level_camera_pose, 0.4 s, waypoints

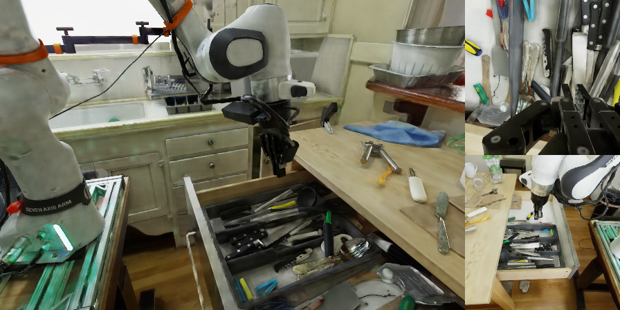R 111 301 496, 14 98 -14, -41 18 89, 13. Camera 371, 0 46 89, 100 1 0
R528575374514598486459518589013

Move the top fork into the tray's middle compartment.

R554609357512599491464513593013
